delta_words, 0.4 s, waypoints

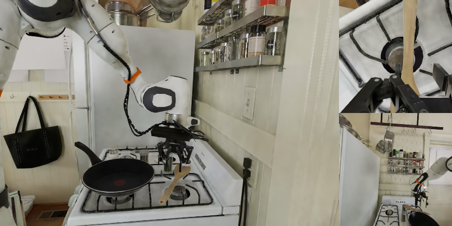R 28 344 713, -2 100 0, -94 -1 33, 50. Camera 438, 1 18 98, 100 -3 0

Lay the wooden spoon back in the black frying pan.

R right 6 down 54 near 2 tipright 1 close 1
